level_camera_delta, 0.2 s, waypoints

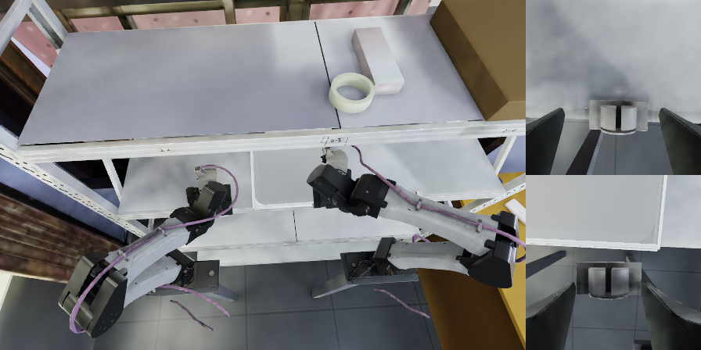R 177 743 319, -6 79 61, 99 0 11, 60. L -189 846 339, -7 69 72, 100 2 8, 86. Camera 884, -2 88 47, 100 2 0

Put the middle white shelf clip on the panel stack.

R454488544516508501459 L502514491497503498501
